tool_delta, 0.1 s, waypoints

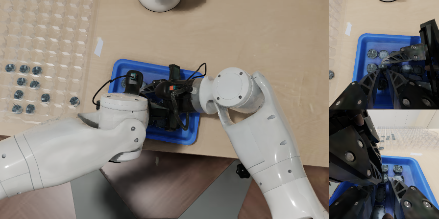R -36 852 176, -79 61 5, 6 0 100, 25. L -45 835 165, 6 94 33, 99 -2 -12, 14. Camera 869, 2 98 18, 100 -2 0

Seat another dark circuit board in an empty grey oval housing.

R500500500501500499496 L504500490500500500502
